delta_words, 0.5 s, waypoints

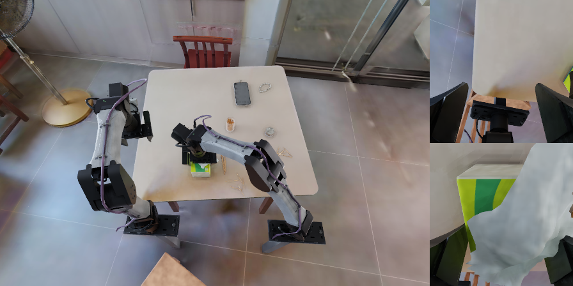R -69 880 424, 0 95 30, 100 0 2, 87. L -305 743 454, -6 96 29, 98 0 21, 86. Camera 920, -1 86 51, 100 1 0

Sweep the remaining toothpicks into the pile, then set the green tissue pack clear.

R right 6 down 1 away 3 cw 1 open 1 L right 0 tipaway 1 open 1
